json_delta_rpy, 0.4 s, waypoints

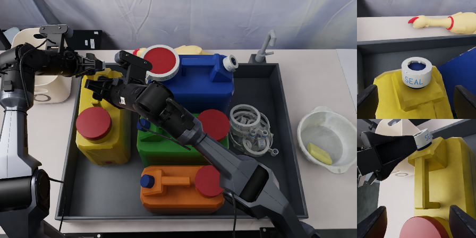R 364 180 319, 50 56 -66, 4 -77 -63, 62. L 470 262 287, 53 -31 -79, -20 -95 23, 75. Camera 2 23 920, 42 -2 -91, -2 -100 1

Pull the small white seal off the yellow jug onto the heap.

{"right": {"position": {"x": 16.5, "y": 47.5, "z": -31.8}, "rotation": {"roll": 10.0, "pitch": 2.7, "yaw": 2.0}}, "left": {"position": {"x": 6.6, "y": -1.4, "z": -1.1}, "rotation": {"roll": 0.0, "pitch": -1.2, "yaw": -0.6}, "grip": 0.77}}
